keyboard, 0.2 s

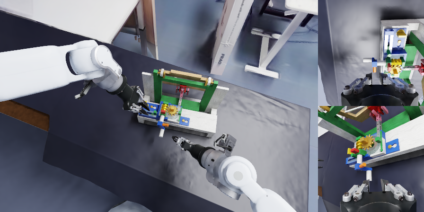R 68 755 228, -47 70 54, 75 64 -18, 27. L -43 671 306, 48 87 -10, 22 -1 97, 18. Camera 898, 0 90 44, 100 0 0

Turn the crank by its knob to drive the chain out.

R> a1 f1 L> x1
